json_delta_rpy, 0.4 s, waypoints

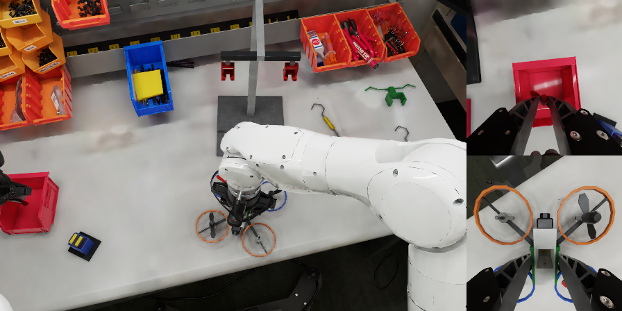R 399 -7 40, 1 1 -100, 49 87 1, 39. L 522 513 79, 19 -7 -98, -26 -97 1, 14. Camera 85 87 916, 46 -10 -88, -22 -98 0

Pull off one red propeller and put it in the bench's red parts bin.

{"right": {"grip": 0.00}, "left": {"position": {"x": 2.4, "y": -3.6, "z": -25.8}, "rotation": {"roll": -0.4, "pitch": 0.2, "yaw": 0.0}, "grip": 0.00}}
